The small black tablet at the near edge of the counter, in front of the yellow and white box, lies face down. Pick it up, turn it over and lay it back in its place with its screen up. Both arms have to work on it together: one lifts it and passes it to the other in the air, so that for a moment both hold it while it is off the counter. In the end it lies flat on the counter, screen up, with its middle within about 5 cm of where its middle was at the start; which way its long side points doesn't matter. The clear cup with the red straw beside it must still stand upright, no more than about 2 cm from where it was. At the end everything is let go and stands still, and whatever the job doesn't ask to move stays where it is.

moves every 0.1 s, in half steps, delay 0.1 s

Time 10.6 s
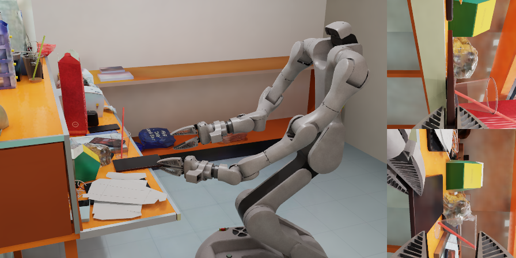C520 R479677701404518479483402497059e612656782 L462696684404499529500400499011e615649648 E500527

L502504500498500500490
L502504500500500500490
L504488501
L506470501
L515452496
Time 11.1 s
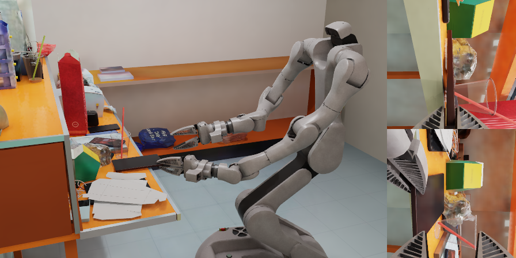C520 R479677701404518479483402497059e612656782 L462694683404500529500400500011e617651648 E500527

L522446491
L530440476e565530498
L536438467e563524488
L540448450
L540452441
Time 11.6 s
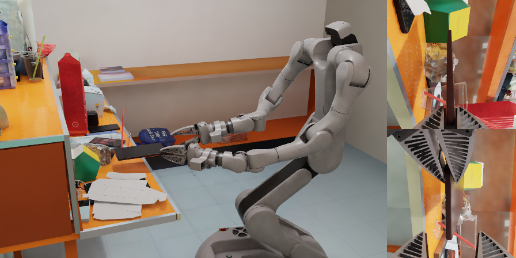C520 R479677701404518479483402497059e612656782 L467679677404499528501400499011e632658650 E500527

L535454443
L530452450
L521458469
L515466484
L509484495
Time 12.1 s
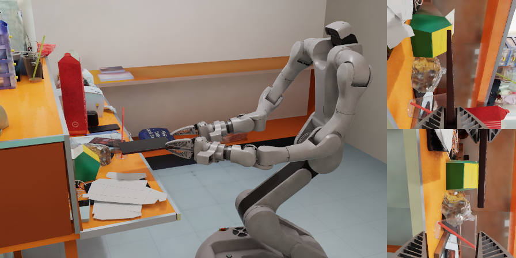C520 R479677701404518479483402497059e612656782 L473667665404500528500400500011e640660647 E500527

L505496497
hold
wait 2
R502480476497492506500
R504458450496484512500
R497454441494478515500
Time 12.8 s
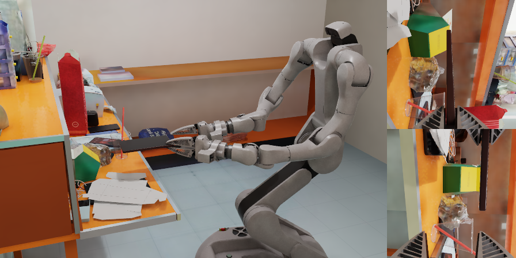C520 R479675697404515476485401497059e612656783 L474665665404499529501400500011e641660647 E500527

R491458444494476515500
R480474458496476515500
R475484468496476515500
R482496485496484510500
R479498491497494504481
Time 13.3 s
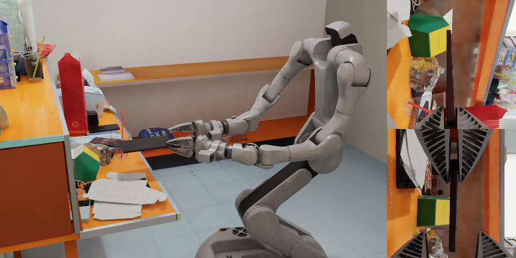C520 R476667686410501457499400500059e609654785 L474666665404499529500400500011e641660647 E500527

R475500490498500500481
R476494488498500500492
R480494487
R487496492
R489496494498500500495
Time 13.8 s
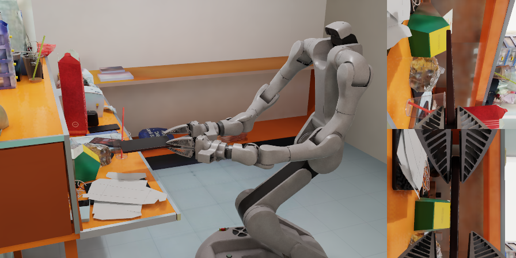C520 R471667684410500456500400500039e606654782 L474666665404499529500400500011e641660647 E500527

R489498494500500500495
R487496492
R487498490
R489500490
R495500493498498500467
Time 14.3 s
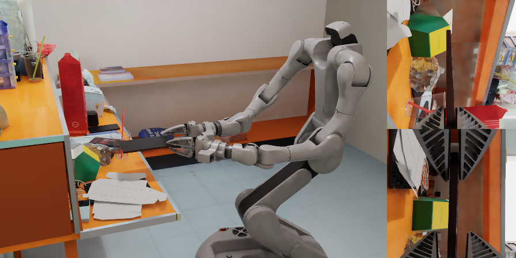C520 R468667683410500457500400500034e605653780 L474666665404499529500400500011e641660647 E500527

R501498494498498500467
R501500496498500498487
R501500496498500498490
R500498498498500500490
R500498498498500500490
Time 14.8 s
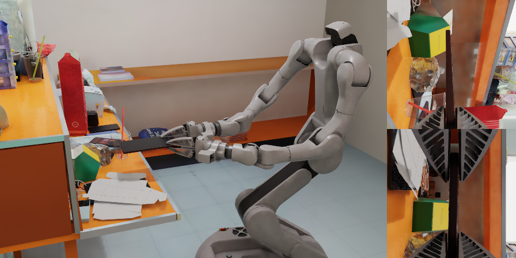C520 R467667682410500456500400500011e604653779 L474666664404499529500400500011e641660647 E500527

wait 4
L500500502500502500538
L500500502500502500538
L498498502498500500530
L498500500498500500506
hold
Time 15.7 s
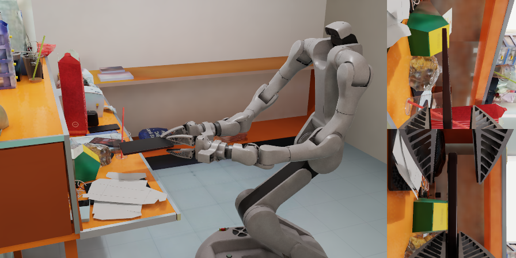C520 R467667682410500456500400500011e604653779 L474665665404499530501400500047e641660647 E500527

L498504500
hold
L521504493
L545504485
L563504473
L567504470
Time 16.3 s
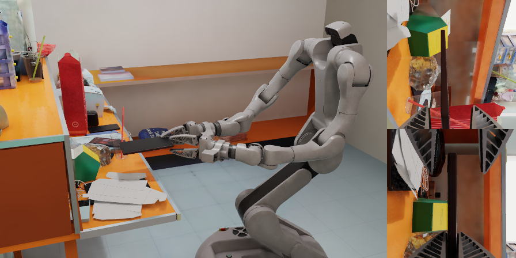C520 R467667682410500456500400501011e604653779 L479664663404499530501400500047e645661646 E500527

L557504474
R500500500489500494490 L548496465
R500500500478500488490 L541484456
R504504499478498488490 L535482457
R507506495483498491490 L525488471
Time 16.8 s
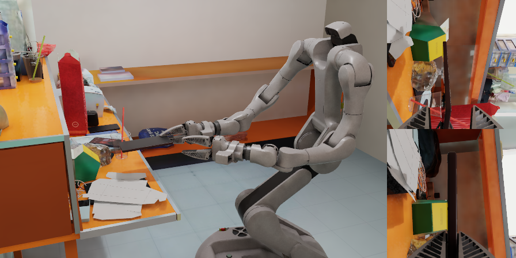C520 R467666682410500456495401511011e605654779 L491661654404499529501400500047e656662645 E500527

R505506497480500489490 L518488478
R502504498474500488490 L513484480
R505504497476498488490 L511484481
R505508497481498489490 L508488485
R505506497485500492490 L508490489
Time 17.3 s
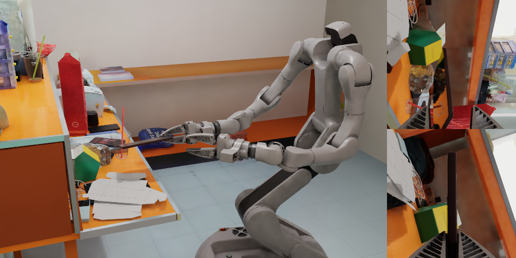C520 R467666682410500456486406530011e608655777 L495657648404500530501400500047e658661642 E500527

R505504497487500494490 L507492491
R505504497487498494490 L506492491
R502506498487500494490 L506494489
R502506498489500492490 L506492489
R502506498493500495490 L505494493
